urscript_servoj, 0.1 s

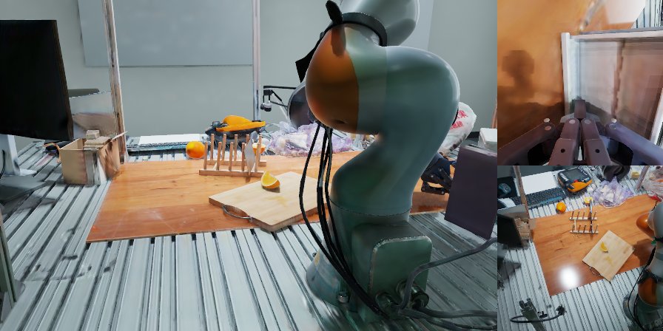R joints -22 47 -4 -106 -57 57 58, 277 -410 23, -44 -61 -66, -39 -54 75, 0. Camera -584 314 407, 94 -17 -29, -18 -98 0
servoj([-0.3754, 0.8140, -0.0671, -1.8551, -1.0017, 0.9884, 1.0136])
rq_move(255)

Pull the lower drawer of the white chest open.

servoj([-0.3534, 0.8202, -0.0506, -1.8431, -0.9845, 1.0083, 1.0217])
